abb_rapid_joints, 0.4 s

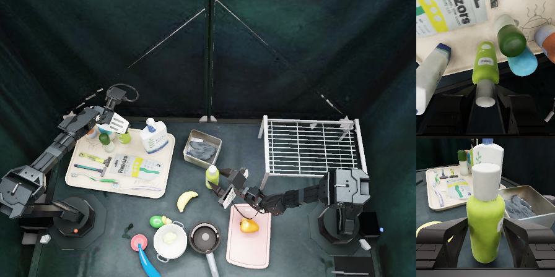R joints -9 11 47 35 -50 -18, 140 -23 93, 53 82 -22, 84 -54 0, 45. L joints 67 -16 31 0 52 0, 313 329 141, 35 -16 -92, 40 92 -1, 26. Camera -297 3 1304, 44 0 -90, 3 -100 1
T_ROB_R: MoveAbsJ [-8.7,11.4,47.1,35.0,-49.5,-18.2], vmax, fine, tool0;
T_ROB_R: g_MoveTo 44.9;
T_ROB_L: MoveAbsJ [66.6,-15.8,31.3,0.3,52.2,-0.5], vmax, fine, tool0;
T_ROB_L: g_MoveTo 26.5;

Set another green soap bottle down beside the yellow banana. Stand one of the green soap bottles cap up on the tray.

T_ROB_R: MoveAbsJ [-8.4,14.3,47.5,33.3,-52.9,-15.7], vmax, fine, tool0;
T_ROB_R: g_MoveTo 34.5;
T_ROB_L: MoveAbsJ [66.8,-14.9,31.7,0.4,51.6,-0.6], vmax, fine, tool0;
T_ROB_L: g_MoveTo 16.3;
